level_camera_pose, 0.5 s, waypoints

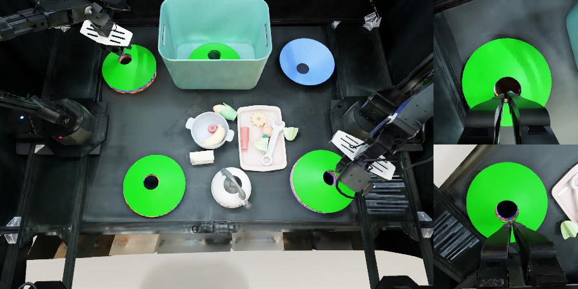R 334 678 145, -15 97 -20, -78 0 62, 0. L -307 713 541, 7 98 17, 95 -2 -31, 0. Camera 814, 1 95 31, 100 -1 0
R583669286485597480422500562000 L423678385507598517595498469000

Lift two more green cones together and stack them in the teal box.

R584675286486597482422500563000 L423678385507598517595499469000
